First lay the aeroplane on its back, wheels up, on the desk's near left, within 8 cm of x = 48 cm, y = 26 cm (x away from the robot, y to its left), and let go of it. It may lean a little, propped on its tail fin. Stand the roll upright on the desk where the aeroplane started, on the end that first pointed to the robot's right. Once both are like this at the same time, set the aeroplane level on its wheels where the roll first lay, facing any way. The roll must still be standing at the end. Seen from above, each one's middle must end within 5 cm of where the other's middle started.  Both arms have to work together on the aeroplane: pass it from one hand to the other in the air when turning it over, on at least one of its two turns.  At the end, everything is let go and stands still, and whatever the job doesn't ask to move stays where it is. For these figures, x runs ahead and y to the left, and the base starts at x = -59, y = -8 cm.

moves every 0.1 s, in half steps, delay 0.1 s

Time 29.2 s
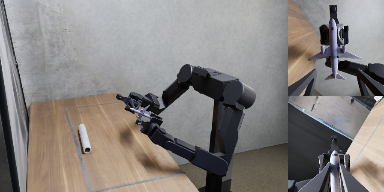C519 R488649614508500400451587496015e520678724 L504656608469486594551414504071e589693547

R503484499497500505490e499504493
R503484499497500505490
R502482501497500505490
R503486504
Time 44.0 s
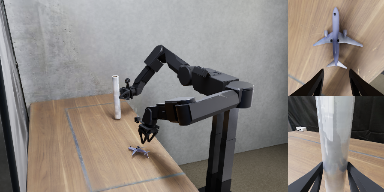C519 R456666716428504431431499572042e528596755 L502689597480598494568519571045e546609539

R499484520494504504490
R497484519495506504490
R494484515498506504490
R495482506
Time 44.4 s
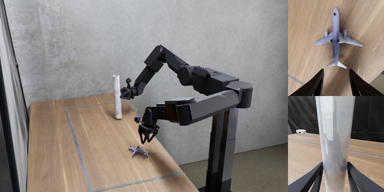C519 R457666718426501432432502574042e528596755 L502689597480598494568519571045e546609539

R494482504
R492482503
R495482502
R495484502
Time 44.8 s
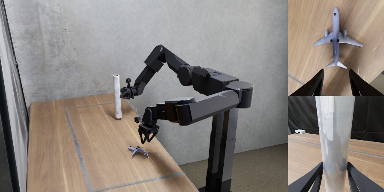C519 R457666719426501433433502574042e528596755 L502689597480598494568519571045e546609539

R496488500
R496494498
R497496496
R499496497
hold
R498496499
R498496499
hold
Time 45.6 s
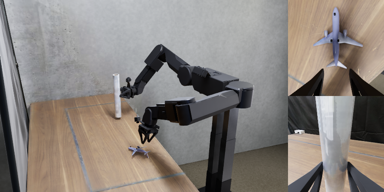C519 R456665719425501433433501575042e528595755 L502689597480598494568519571045e546609539

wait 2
R500506500503500499490
R500512500
R501514498504498497490
R501520498
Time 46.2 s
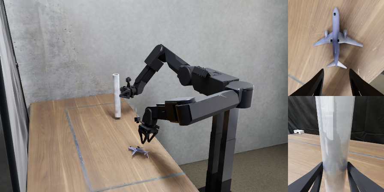C519 R456665720425501434434500575042e528595755 L502689597480598494568519571045e546609539

R504522497
R503526499
R502526501
R501526503
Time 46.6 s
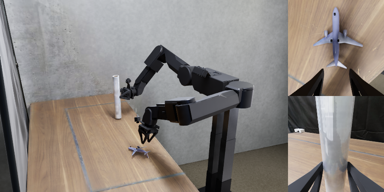C519 R456667719426502433433501574042e528597755 L502689597480598494568519571045e546609539

R501526503
R504526502
R503528504
R504530502
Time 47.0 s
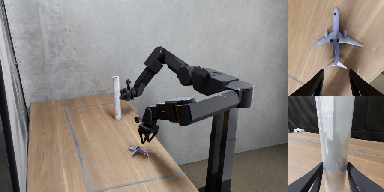C519 R456669719426501433433500574042e527599756 L502689597480598494568519571045e546609539

R504534502
R500500500500500500490
R500500500
hold
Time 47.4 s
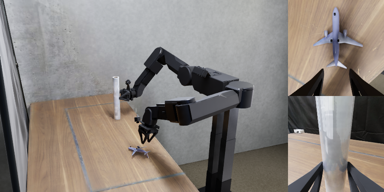C519 R455669719425499433433500575042e527600756 L502689597480598494568519571045e546609539

R502506501
R502506501501500498539
R502506501501500498539
R502506501501500498535
R503506499501500498515
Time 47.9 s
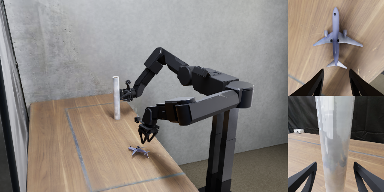C519 R455669719425500433433500575071e527600756 L502689597480598494568519571045e546609539

R503504499
hold
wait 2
R523498521
R544496541
